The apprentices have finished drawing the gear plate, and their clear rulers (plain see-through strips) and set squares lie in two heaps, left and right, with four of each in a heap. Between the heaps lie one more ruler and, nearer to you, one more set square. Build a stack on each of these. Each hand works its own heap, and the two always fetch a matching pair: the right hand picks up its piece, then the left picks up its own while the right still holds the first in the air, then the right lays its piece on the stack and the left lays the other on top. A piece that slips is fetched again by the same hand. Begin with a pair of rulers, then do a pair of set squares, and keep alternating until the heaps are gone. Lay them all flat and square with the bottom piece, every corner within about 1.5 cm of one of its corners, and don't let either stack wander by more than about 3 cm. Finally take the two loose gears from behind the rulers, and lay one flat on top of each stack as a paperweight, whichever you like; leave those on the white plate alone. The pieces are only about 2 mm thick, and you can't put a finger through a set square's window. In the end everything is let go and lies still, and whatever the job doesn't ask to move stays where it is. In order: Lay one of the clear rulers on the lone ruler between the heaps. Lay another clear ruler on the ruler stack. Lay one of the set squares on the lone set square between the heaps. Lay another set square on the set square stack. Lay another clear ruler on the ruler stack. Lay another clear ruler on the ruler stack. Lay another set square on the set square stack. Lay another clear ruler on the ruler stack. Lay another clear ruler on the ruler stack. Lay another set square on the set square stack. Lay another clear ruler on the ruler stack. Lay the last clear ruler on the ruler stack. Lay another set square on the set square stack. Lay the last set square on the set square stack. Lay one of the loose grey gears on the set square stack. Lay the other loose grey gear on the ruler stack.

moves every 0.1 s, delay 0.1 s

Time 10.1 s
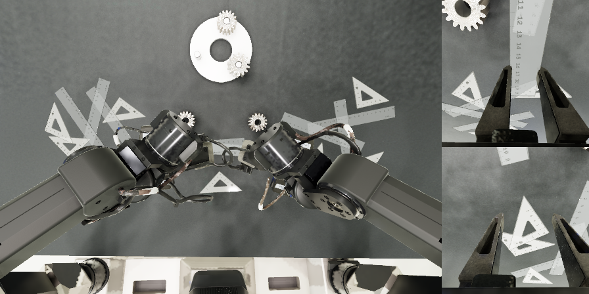C599 R546628223501600499539500592065 L481624228502600501500501400027

R536500498500513501500 L523510498500508501490
R517499499501507501500 L510506499500504501490
R507499499 L504502500
hold
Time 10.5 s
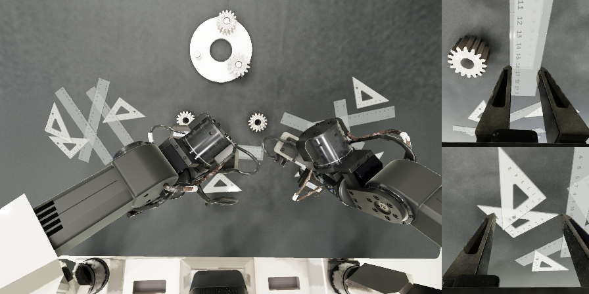C599 R555629222501600499549500587066 L487626228502600501493501400027

hold
hold
hold
hold
hold
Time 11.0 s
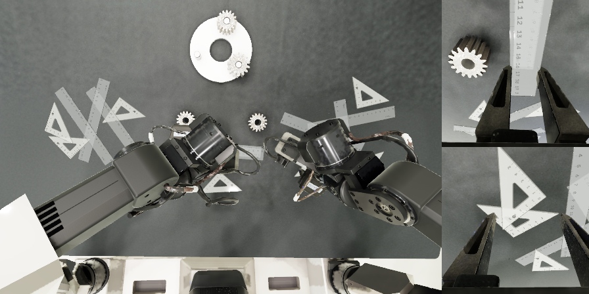C599 R555628222500600500550500587066 L487626228501600501493501400027

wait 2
L500505500
R500500501 L500511500
L500519499
L499525498
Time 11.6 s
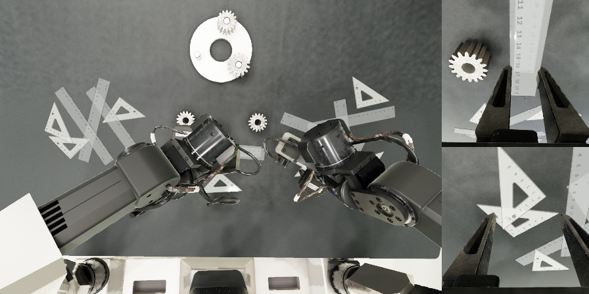C599 R555628222500600500550500587066 L488629228502600502492502400027

R499505500 L498522499
R499511500 L497517499
R500519499 L499510499
R500526498 L499506499
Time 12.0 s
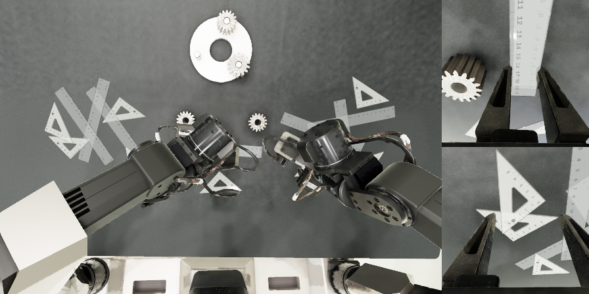C599 R554630223499600501550499587066 L487635228501600502492502400027

R501524498 L499504499499500500514
R501519497 L499503499499500500512
R501512498 L499502500499499500507
R501508498
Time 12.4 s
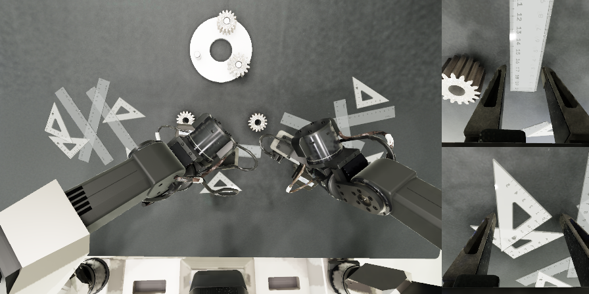C599 R554638222500600501550499587066 L487636228501600501492502400037

R500505499499500499474 L499493500
R500504499499500500474 L500483499
R500503500499500499486 L498475501500498499500
R501503500499500499488 L497471502501496499500
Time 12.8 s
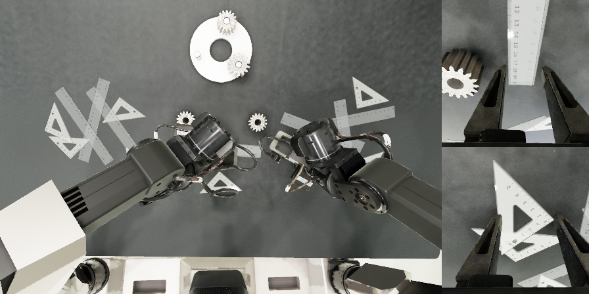C599 R554638222499600500550500587053 L486633227500600500493500400037

R501499500499499499488 L482476505501486499500
R501495500499500499488 L469482507501478499500
R500483500 L446490510501465500530
R499473501 L433494511501456500530
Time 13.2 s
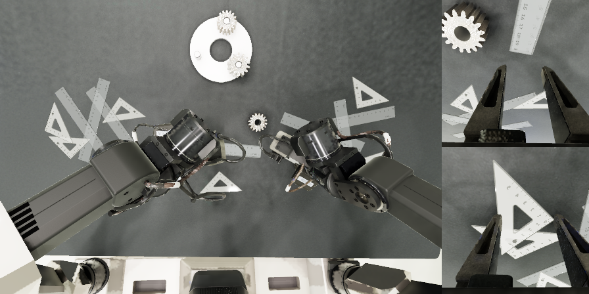C599 R555637221501600498550501587053 L476626229501600500524500403050

R498466502 L423496512500452501516
R499465503 L421495513501450500500
R499473503 L419496513501448501500
R499482502 L419496512501448501500
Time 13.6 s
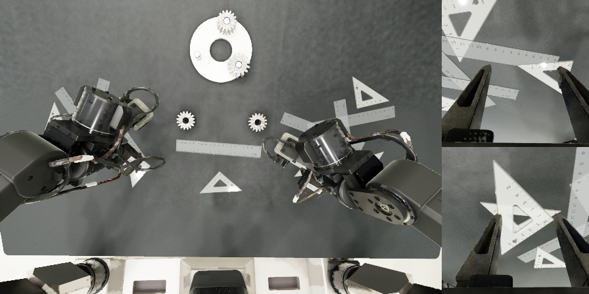C599 R555625222501600498550501587053 L446625234501600500581499441066

R500491501 L419499512501449501500
R500495501 L419501512500449502500
R500497501 L428504510500454502500
R500498501 L436508510500459501500
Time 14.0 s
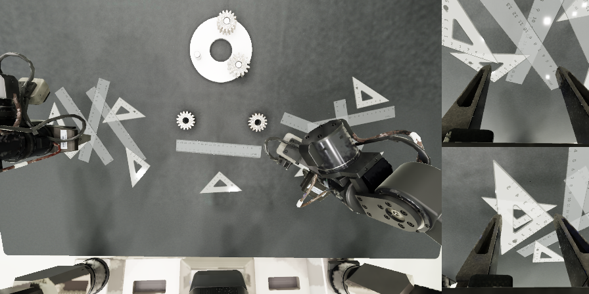C599 R555624222501600499550501587053 L417625238500600501600500507066

R500498501 L456509506499472501500
R500498501 L470509504499483501500
R500498500 L488505502500493500500
L495502501
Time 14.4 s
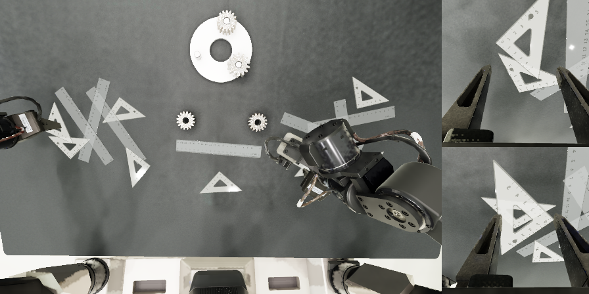C599 R555623222501600499550501587053 L404629240500600499594501534066

hold
hold
hold
hold
R499500500 L500504501
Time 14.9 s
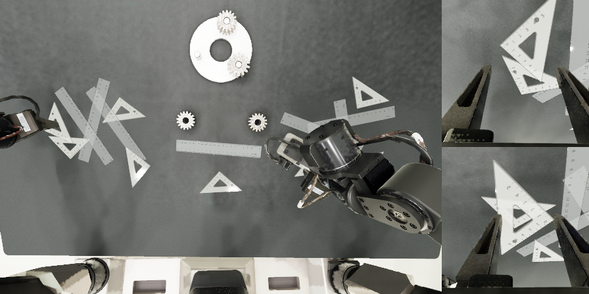C599 R555623222501600499550501587053 L404629240499600500594501535066

R497500499500499501490 L500510500
R489500497501497501490 L500519499
R481501494501496500490 L501525497
R469501489500493500490 L501523497
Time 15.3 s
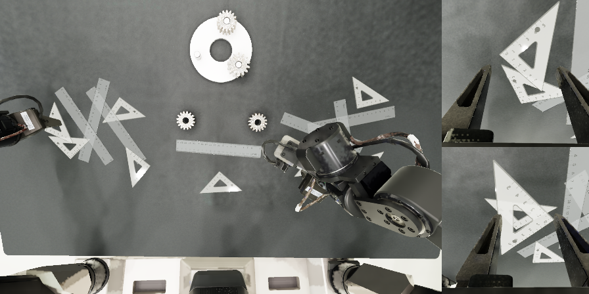C599 R552622221500600500548500588053 L404633241499600502594500535066

R462503486499490500490 L501518497
R456504484500487500490 L501511498
R454504484500486500490 L501507498
R453504482499486500490 L500504499499500500474
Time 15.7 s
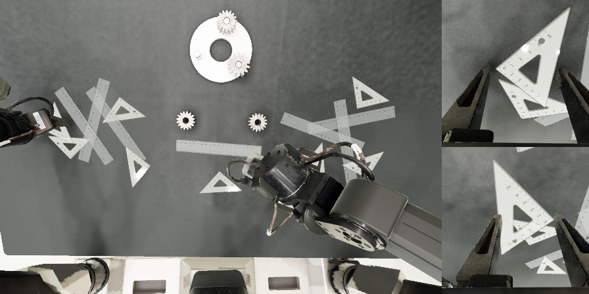C599 R537622217499600502536499593053 L404638241500600501594500535066

R453504483500487500490 L500503499499500500474
R453505483500487499490 L499503498499500500485
R453505482500486499490 L499503498499500500488
R457506483500486500490 L499499498499500500488
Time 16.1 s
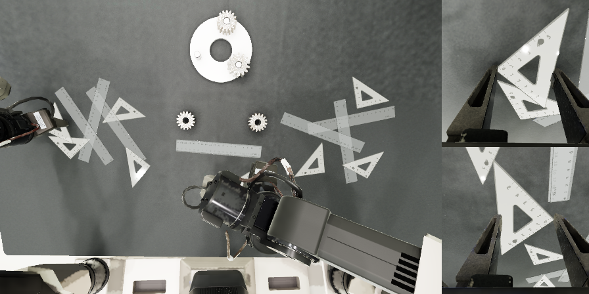C599 R520621211498600503519498598053 L404639241500600501594500535053

R460506484500487500490 L500495498499500500488
R471507488500488499490 L500482499
R478510491500488499490 L500471500
R489511495500492499490 L499464504
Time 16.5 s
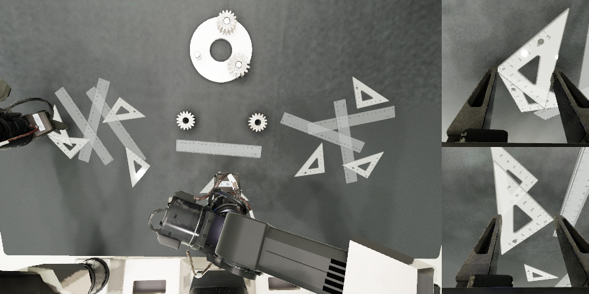C599 R505623206496600503500497600053 L404635239500600498594501535053

R494511497500494500490 L499463504
R498509498500496500490 L500472503
R500507498 L500480503
R500504499 L501489502
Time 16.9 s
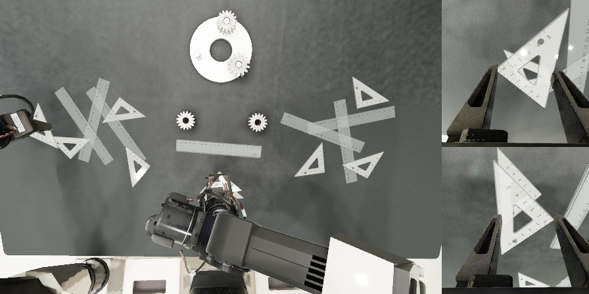C599 R504625205496600503494497600053 L404624240499600499594501535053

R500503499 L500494502
R500503499 L500497501
R500503499 L501497501
R500503499 L501497501
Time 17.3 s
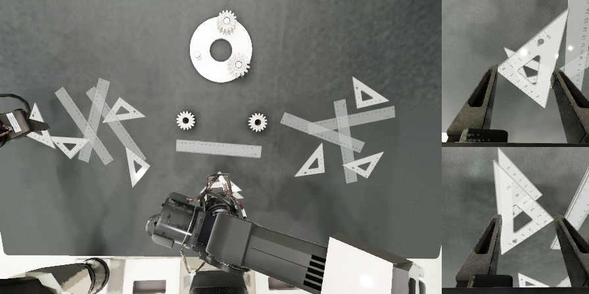C599 R504625205496600503494497600053 L404624240499600499594501535053

R500502499 L501497501
L500498501
hold
hold
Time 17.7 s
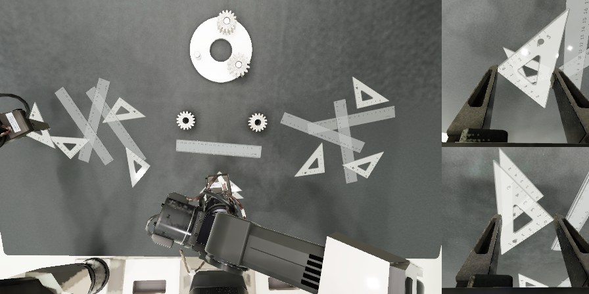C599 R504626205496600503494497600053 L404623240500600500594500535053

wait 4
R500505500
R500511501
R501520501
R501525500
R502522499
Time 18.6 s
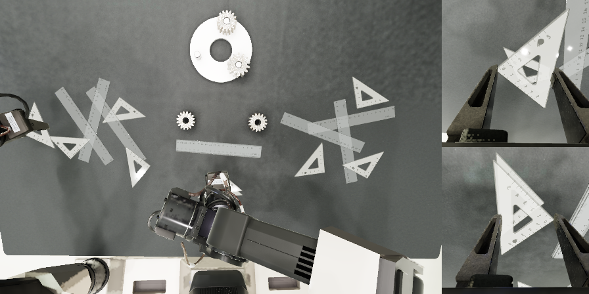C599 R503632205496600504493496600053 L404623240500600500594500535053

R501516499
R500508500
R500505500
R500502500500500500514 L502500499
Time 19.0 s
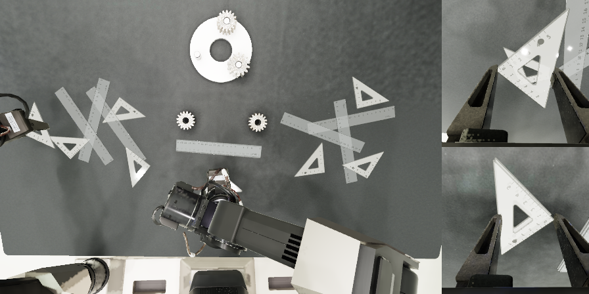C599 R503637205496600503493496600053 L404623240500600500594500535053

R501501500499500500512 L504500498500502500490
R501500500499500500508 L515500495500508500490
R500499500 L525500491500513500490
R500489500 L542500486500521500490
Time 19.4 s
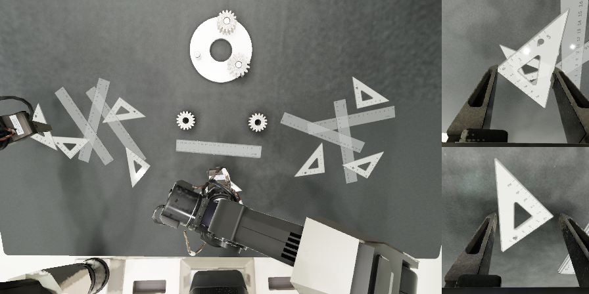C599 R504637205496600503493497600064 L407623239500600500596500529053

R500481500 L554499481501528501490
R502473504501502501500 L569499476502535500490
R505469506 L576498474502538499490
R521473519501506501500 L580498472501540498490
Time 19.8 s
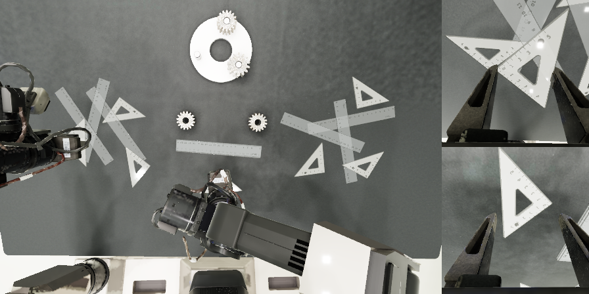C599 R505630205498600502494498600064 L432623231498600502598503483053

R535480530500510501500 L580499472501541498490
R550488540500514500477 L580501471501542498490
R558492544500515500477 L580503470500541499490
R561496545500516500487 L581508470500541500490
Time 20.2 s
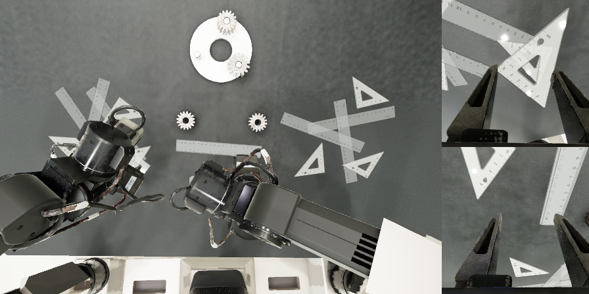C599 R522626218500600501508499600043 L462622221501600506575503433053

R561497545500517500500 L581513471500541500490
R559501543500516500500 L576514471500539500490
R557503542500515500500 L571512472500536500490
R543504532501512500500 L557508477500528500490
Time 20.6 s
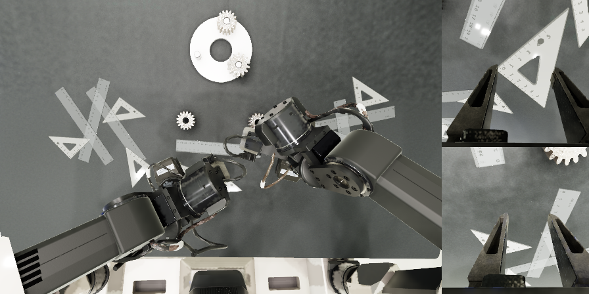C599 R545628234500600498528502596042 L491625211506600505529503404053

R529503523501509499500 L546505481500522500490
R512501511501504500500 L528504487500514501490
R504499505 L517503493500508501490
L507501497500504501490
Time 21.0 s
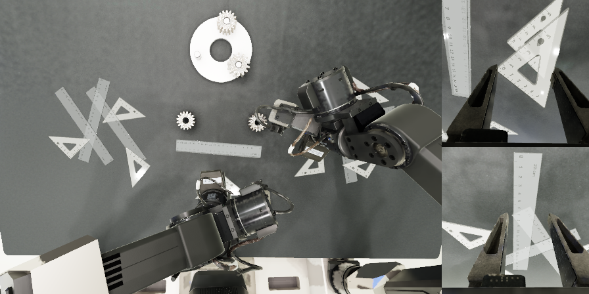C599 R553628240501600500536500593042 L503626206506600503509503400053

L503500499
hold
hold
hold
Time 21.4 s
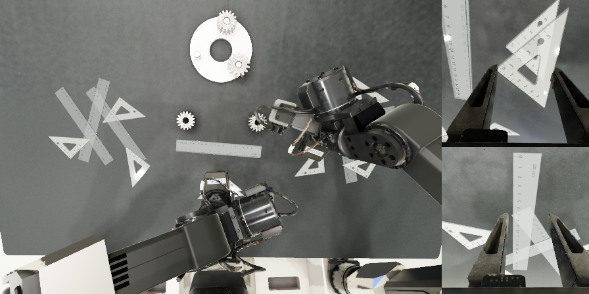C599 R553628240501600500536500593042 L504626206506600503507503400053

hold
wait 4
L500506499
R501500500 L500512499
L499520499
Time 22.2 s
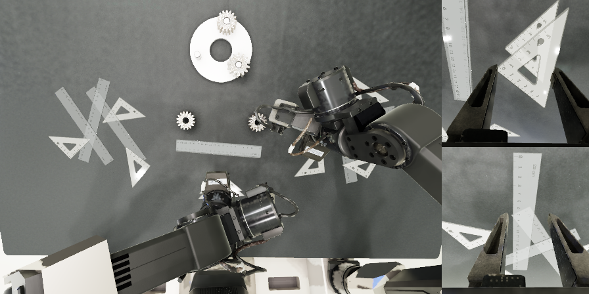C599 R553628240500600500536500593042 L505627206507600504506503400053

L499525499
R500506500 L498522499
R499511500 L498517499
R500519500 L498510499
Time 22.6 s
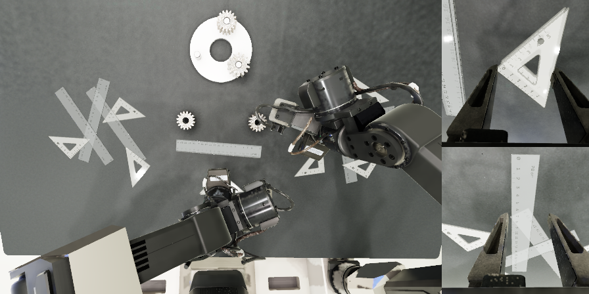C599 R553629241500600501536499593042 L505634206506600504506504400053

R500525499 L498506500
R501524498 L499503500500500500514
R500518497 L500502500500500500512
R500511498 L499501500500500500507
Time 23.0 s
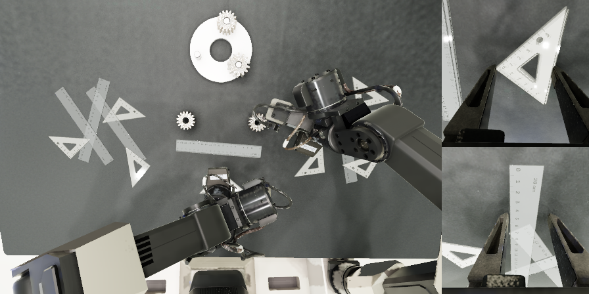C599 R553637241500600501536499593042 L505636206506600504506504400064

R500507498
R501504499499501500472 L499491499
R501504499499501500472 L499482500
R501504501500500499485 L499475502500498499500
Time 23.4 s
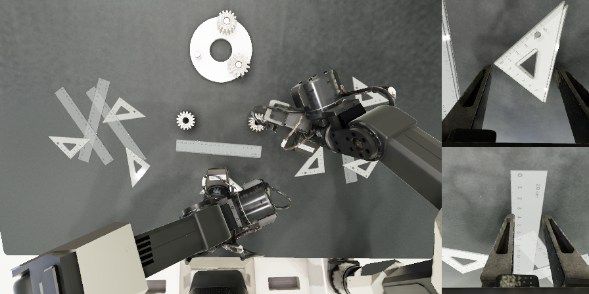C599 R552638240499600500536501593028 L504635205505600504505503400064

R501504500500500499488 L499471504500497498500
R501500500499500499488 L487481510500490499500
R501496500499500499488 L476492514500482500500
R501484500 L457496522500471501477
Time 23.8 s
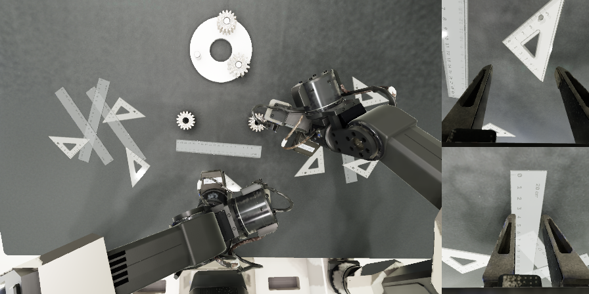C599 R552638240499600499536501593027 L501628207506600504515503401064

R500472500 L444495529500464501477
R499466502 L433490535500458500488
R498463502 L429487537500454500500
R499472502 L426490538500453500500
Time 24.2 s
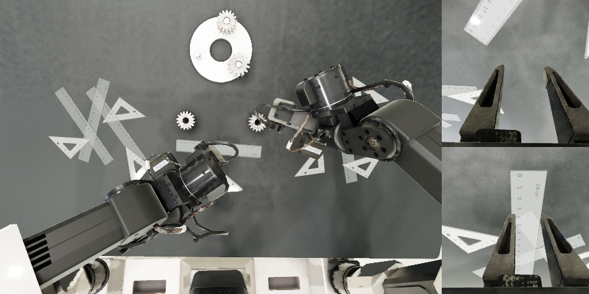C599 R553630240501600497536502593027 L480627218501600504563502422041

R499481502 L426494537500452500500
R500490501 L425497537499452500500
R499494500 L425497537499452500500
R500496499 L425499537500452501500
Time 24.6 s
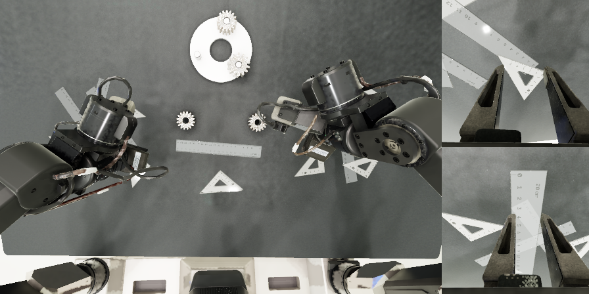C599 R553624241501600498536501593027 L449625233500600501599500486041

R500497500 L427501536500453501500
R500497500 L436504531500460501500
R500497500 L445509526499466501500
R500497500 L463510517499477500500
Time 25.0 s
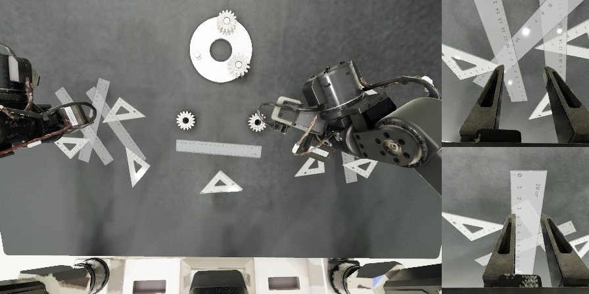C599 R553624240500600499536501593027 L424626246500600501591500542041

R499498500 L475510511499486500500
L488506505499493500500
L496503503
hold
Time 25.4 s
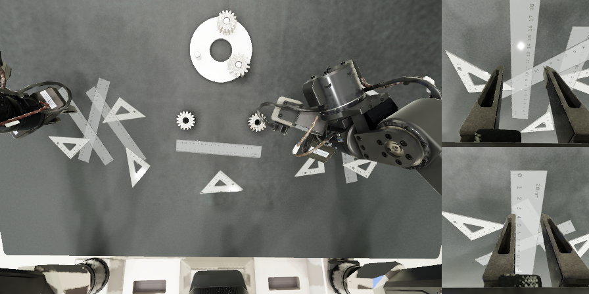C599 R553623240500600499536501593027 L418628249500600500585500552041

hold
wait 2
R498500499500502500490 L500505500
R496500498500503500490 L500510500
R486501493500511501490 L500518499
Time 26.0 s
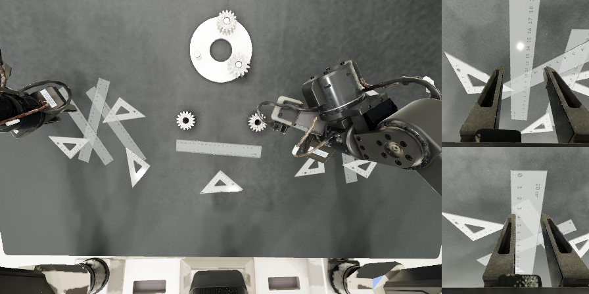C599 R552623240500600499538501592027 L418630249500600501585500553041

R477501489500519501490 L500524498
R467501484500529501490 L500523497
R462503482499539500490 L500518497
R460504481499546501490 L501511498
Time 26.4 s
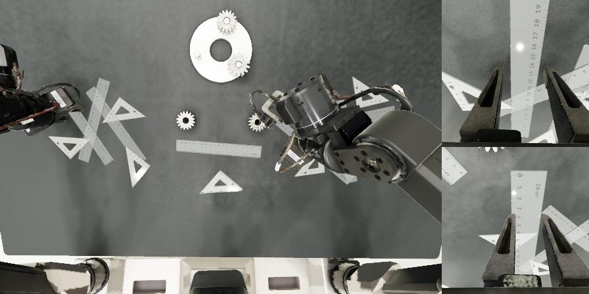C599 R541622235499600501577500564027 L417637249500600500584500554041

R459505481500551501490 L501506499
R460504480500552500490 L501503499500500500472
R460504480500553500490 L501503499500500500472
R467504484500553500490 L501502498499500500485
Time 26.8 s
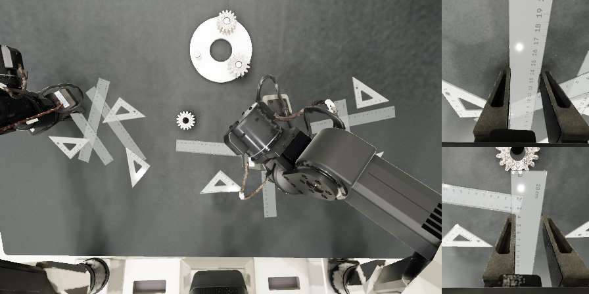C599 R527622229499600503600501496027 L418638249500600501584499554028

R474505487500553500490 L500502498499500500488
R485504493500554499490 L500498499499500500488
R493504496499553499490 L500494499499500500488
R498505498500551499490 L500483499
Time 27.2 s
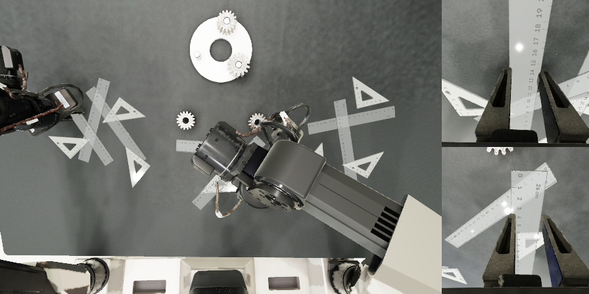C599 R518622225503600504556502417027 L418638248500600499584500554027

R499507499500549499490 L500472501
R499509498499538499490 L500466503
R500510498499528499490 L500464504
R500510498499518499490 L500473503
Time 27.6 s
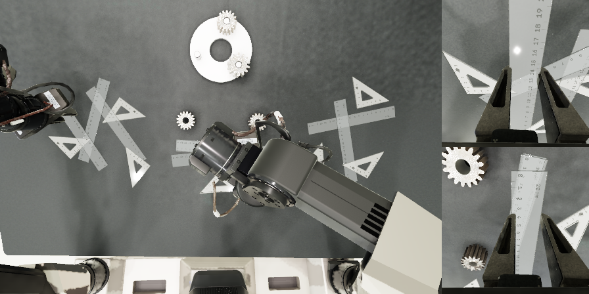C599 R518624225505600503504503400027 L418629248500600498584501554027

R500509498499509499490 L500482503
R500507499499504499490 L500491501
R500505499 L500496501
R500504499 L500498500
